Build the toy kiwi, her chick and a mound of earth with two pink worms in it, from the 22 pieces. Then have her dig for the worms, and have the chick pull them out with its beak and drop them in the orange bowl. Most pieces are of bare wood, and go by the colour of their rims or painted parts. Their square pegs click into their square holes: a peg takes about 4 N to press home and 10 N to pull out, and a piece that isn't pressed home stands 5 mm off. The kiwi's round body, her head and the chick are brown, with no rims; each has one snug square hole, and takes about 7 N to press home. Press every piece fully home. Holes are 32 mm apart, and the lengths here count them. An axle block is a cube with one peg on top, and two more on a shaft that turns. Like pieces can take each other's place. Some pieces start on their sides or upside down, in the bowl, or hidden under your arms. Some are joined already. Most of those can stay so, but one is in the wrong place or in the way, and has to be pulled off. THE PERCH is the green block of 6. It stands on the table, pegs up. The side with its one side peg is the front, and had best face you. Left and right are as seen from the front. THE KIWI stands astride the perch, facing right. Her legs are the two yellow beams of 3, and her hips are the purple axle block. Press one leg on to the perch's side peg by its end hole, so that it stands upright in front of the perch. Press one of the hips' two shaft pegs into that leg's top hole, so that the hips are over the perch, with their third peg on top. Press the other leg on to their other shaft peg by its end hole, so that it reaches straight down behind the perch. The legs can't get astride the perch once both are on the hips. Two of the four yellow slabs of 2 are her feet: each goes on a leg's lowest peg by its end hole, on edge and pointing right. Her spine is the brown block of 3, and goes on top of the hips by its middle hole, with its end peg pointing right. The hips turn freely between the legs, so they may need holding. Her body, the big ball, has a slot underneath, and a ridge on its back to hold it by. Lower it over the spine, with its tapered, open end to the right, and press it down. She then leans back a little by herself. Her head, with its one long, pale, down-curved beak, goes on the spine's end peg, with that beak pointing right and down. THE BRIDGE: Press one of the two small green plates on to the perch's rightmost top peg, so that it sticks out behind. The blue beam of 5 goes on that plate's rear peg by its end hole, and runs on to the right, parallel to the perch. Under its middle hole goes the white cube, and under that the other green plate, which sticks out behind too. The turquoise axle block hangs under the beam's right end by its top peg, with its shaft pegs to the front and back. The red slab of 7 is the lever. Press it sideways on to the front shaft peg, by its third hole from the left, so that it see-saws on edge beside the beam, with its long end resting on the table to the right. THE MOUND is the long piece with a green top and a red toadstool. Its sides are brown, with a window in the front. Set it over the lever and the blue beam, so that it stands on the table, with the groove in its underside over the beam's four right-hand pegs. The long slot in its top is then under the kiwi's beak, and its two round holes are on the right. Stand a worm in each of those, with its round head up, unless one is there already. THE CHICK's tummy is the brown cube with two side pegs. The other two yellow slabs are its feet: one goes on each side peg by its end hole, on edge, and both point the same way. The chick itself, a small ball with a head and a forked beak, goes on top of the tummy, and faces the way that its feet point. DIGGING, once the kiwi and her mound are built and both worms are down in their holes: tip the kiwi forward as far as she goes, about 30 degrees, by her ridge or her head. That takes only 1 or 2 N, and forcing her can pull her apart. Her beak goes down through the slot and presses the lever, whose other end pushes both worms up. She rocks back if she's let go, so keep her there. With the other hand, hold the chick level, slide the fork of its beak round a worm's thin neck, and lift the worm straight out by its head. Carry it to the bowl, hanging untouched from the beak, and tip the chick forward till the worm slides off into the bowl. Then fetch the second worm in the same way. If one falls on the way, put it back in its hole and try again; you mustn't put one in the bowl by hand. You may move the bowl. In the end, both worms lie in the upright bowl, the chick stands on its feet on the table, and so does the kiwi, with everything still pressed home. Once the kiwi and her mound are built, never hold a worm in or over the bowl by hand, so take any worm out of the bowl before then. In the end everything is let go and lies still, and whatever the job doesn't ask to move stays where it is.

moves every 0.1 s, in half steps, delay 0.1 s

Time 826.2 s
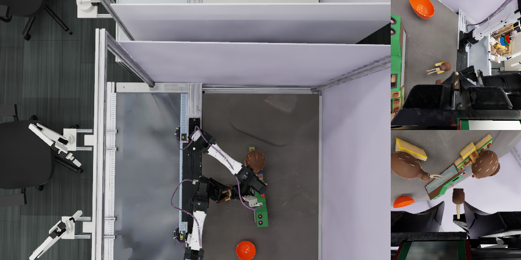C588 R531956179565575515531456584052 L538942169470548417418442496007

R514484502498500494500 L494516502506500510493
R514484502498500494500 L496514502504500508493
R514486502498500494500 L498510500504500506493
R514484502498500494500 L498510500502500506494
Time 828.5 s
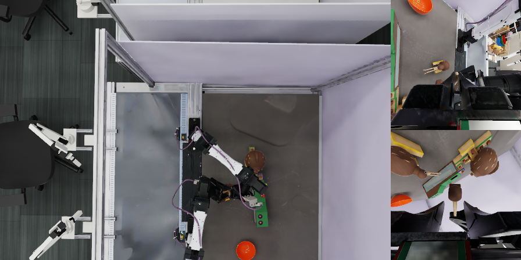C588 R532954179566573515530456585052 L537944169468547418421439496007

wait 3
R504506500500502502500
R508510502500502504500
R510510502
R510512506502500506500
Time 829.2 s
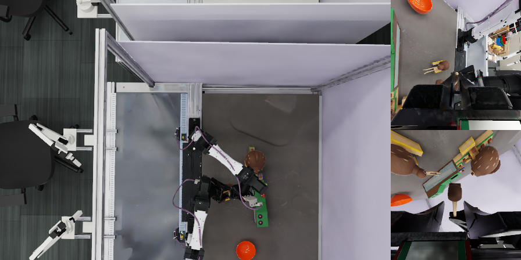C588 R533954179567573514531456585052 L537944169468548418421438495007

R508514508504498506500
R508516512506498508500
R506522514504498508500
R504526514504498510500
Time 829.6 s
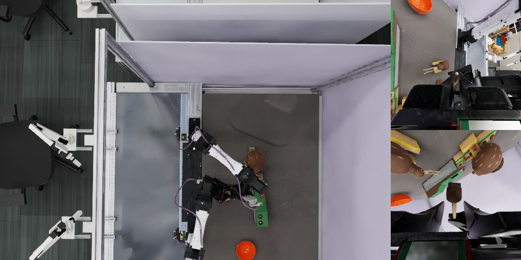C588 R536955179567573513532456584052 L537944169468548418421438495007

R500524512502496508500
R500524512504496508500
R502524510504496508500
R504528508502496508500
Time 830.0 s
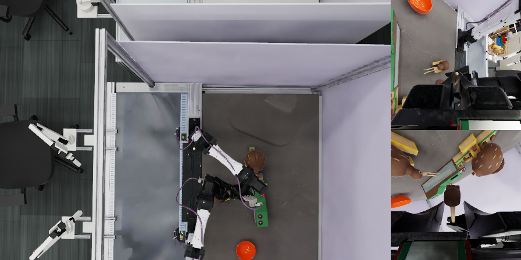C588 R538956180566574513532456584052 L537944169468548418421438495007

R504534506500496508500
R502538506500496506500
R502542506500496508500
R502544504498496508500
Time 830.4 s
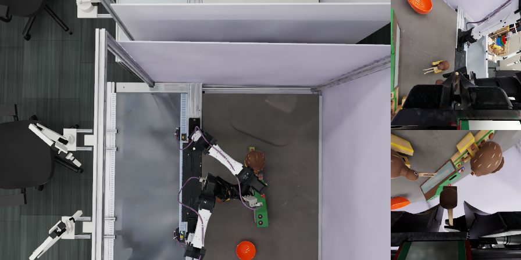C588 R540956181567573514532454583052 L537944169467548418421438495007

R500540504498496508500
R496536502498496508500
R490534502498496508500
R490532500498496508500
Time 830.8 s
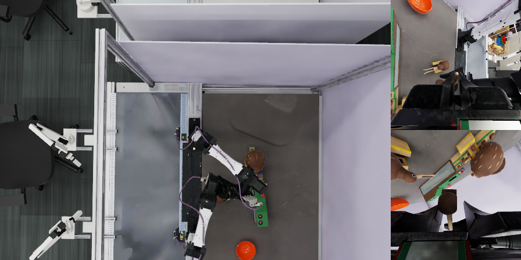C588 R541958181567573514532454583052 L537944169467548418421438495007

R490532500498496508500
R490532498498496508500
R490532498498496508500
R490532498498496508500
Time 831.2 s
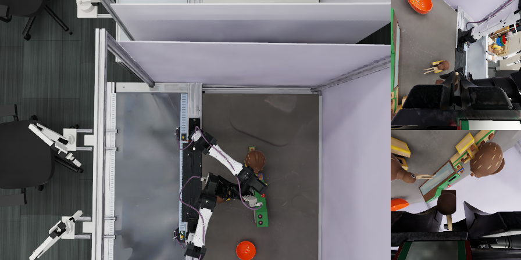C588 R541958182567573515532454583052 L537944169467548418421438495007

R490530498498496508500
R488530498498496508500
R488530496498496508500
R488530496498496508500
R490530496498496508500
R490528498498496508500
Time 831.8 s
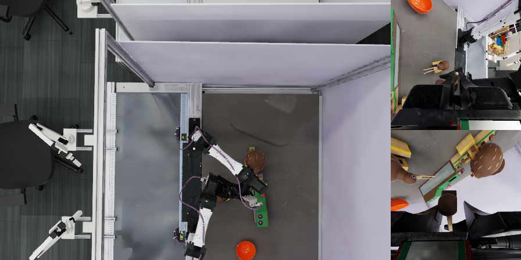C588 R541958182566573515532454583052 L537944169467548418421438495007

R490526498498496508500
R490526498498498508500
R488526498498498508500
R490526498498498508500
R490526498498498508500
R490526496498498508500
R488526496498498508500
R488526498498498506500
R490526496498498508500
R490526496498498508500
R490526496498498508500
R488524496498498506500
R488526496498498508500
R490524496498498506500
R490522498500498506500
R490522498500498506500
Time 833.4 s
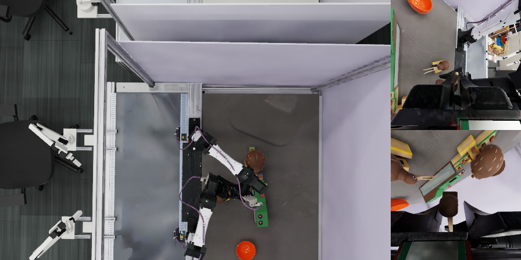C588 R541959181566574515532455583052 L537944169467548418421438495007

R490514498
R490506498500498504500
R484494496500500502500
R478482496
R472476493
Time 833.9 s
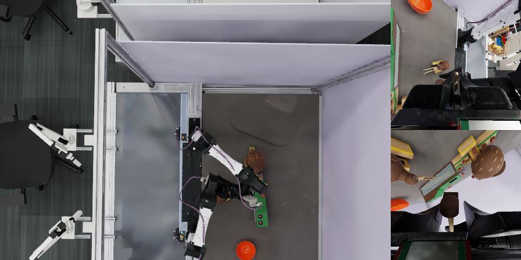C588 R541959181566574514532456584052 L537944169467548418421438495007

R470472495
R468474495
R472476491504500502500
R478476490
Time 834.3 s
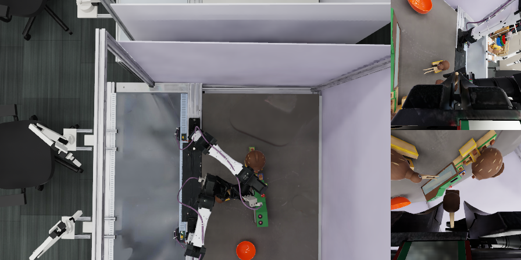C588 R537958181564575513532458585052 L537944169467548418421438495007

R478474490
R476470490506502500500
R476470492508502500500
R480470492508502500500
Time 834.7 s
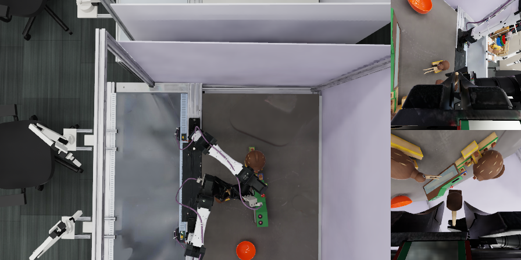C588 R535958181563576512532459585052 L537944169467548418421438495007

R486472492508502500500
R490474492508502500500
R490472494508502498500
R490474494510502498500
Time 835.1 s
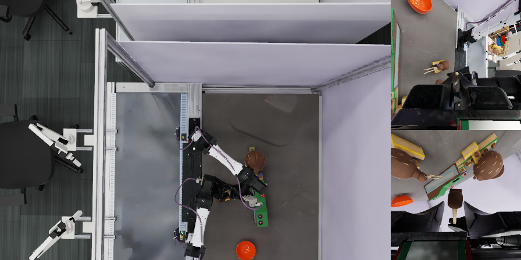C588 R535958180563577512533460585052 L537944169467548418421438495007

R490474494510502498500
R490474494510500498500
R490474496508500498500
R490476496508500498500
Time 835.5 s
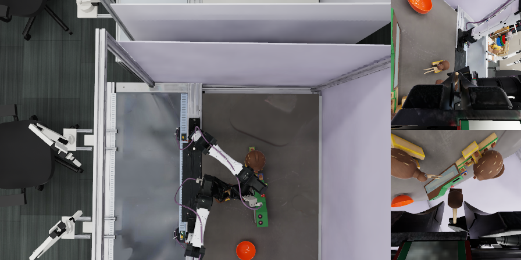C588 R535958180563577512533459585052 L537944169467548418421438495007

R490478496508500498500
R490478496508500498500
R490478496508500498500
R492478496508500498500
R490478496508500498500
R492480496506500498500
R494484496
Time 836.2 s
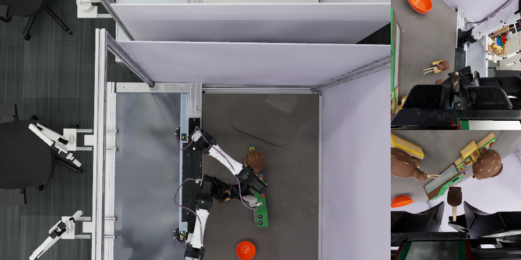C588 R534956180563576513533458585052 L537944169467548418421438495007

R496488496
R496488496
R496488496
R494488496
R496488496
R496488496
R496488496
R496488496
R496488496
R496488496
R496488496
R496490498
R498494498
